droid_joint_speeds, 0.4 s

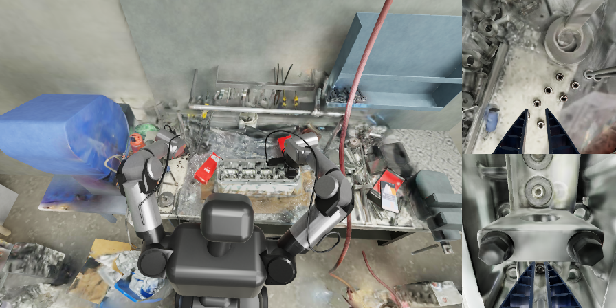R joints 44 -149 -44 -87 49 -69 19, 417 -304 107, 0 0 -100, 100 4 0, 12. L joints 45 172 29 -84 -42 -37 -138, 519 260 59, 32 12 -94, 37 -93 0, 20. Camera -169 -48 1207, 53 2 -85, 5 -100 1

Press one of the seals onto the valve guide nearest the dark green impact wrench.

[0.02, 0.00, 0.00, -0.01, 0.01, 0.03, 0.01, 1.00, 0.00, 0.00, 0.00, 0.00, 0.00, 0.00, 0.00, 0.80]
